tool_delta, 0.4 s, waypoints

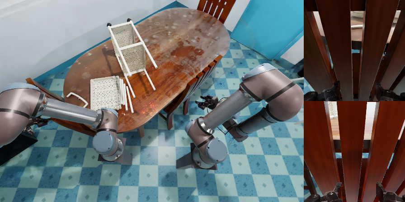R 410 1061 573, -59 50 63, 73 1 68, 64. L -763 1040 412, 61 58 54, 66 0 -75, 63. Camera 1021, 1 89 46, 100 -2 0

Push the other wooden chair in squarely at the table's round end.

done
